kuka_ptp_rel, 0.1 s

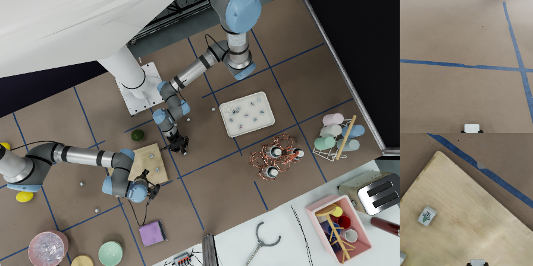R joints 42 -49 83 -104 123 16, 500 -204 78, -22 -13 -97, 57 -82 -2, 16. L joints -14 -128 -85 -105 -55 -86, 465 74 21, 70 6 -71, 9 -100 0, 15. Camera 521 155 1396, -8 4 -100, 42 91 0

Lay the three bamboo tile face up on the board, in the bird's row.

R: PTP_REL {A1 0.08, A2 1.76, A3 -4.01, A4 -3.92, A5 4.92, A6 -0.03}
R: GRIP(0.2)
L: GRIP(0.0)
